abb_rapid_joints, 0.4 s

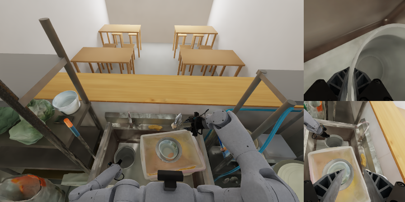R joints 99 -74 -91 -108 111 -5 59, 373 -112 754, 37 58 -73, 93 -18 32, 33. L joints 100 -22 -50 -96 -130 -16 32, 313 408 146, 44 19 -88, 82 -48 31, 5. Camera -112 74 1457, 70 3 -71, 4 -100 0
T_ROB_R: MoveAbsJ [98.7,-74.4,-91.1,-108.2,111.2,-5.4,59.3], vmax, fine, tool0;
T_ROB_R: g_MoveTo 32.8;
T_ROB_L: MoveAbsJ [99.5,-22.1,-50.5,-96.2,-129.5,-16.5,31.9], vmax, fine, tool0;
T_ROB_L: g_MoveTo 4.9;

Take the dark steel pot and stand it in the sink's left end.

T_ROB_R: g_MoveTo 34.2;
T_ROB_L: MoveAbsJ [95.4,-31.2,-47.3,-86.2,-120.6,-14.1,30.4], vmax, fine, tool0;
T_ROB_L: g_MoveTo 0.0;
